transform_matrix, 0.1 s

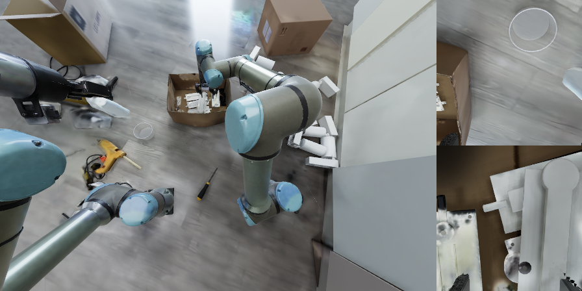R 639 10 73, -1 0 -100, 10 99 0, 67. L 372 367 423, 46 1 -89, -2 100 1, 88. Camera 76 6 771, 29 -6 -96, -7 -100 4
right matrix: -0.995 0.104 -0.006 0.639 0.104 0.995 0.001 0.010 0.006 0.001 -1.000 0.073; gripper: 0.067
left matrix: -0.885 -0.016 0.465 0.372 -0.010 1.000 0.014 0.367 -0.465 0.008 -0.885 0.423; gripper: 0.088

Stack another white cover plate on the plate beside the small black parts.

right matrix: -0.989 0.150 -0.006 0.619 0.150 0.989 0.002 0.049 0.006 0.001 -1.000 0.081; gripper: 0.068
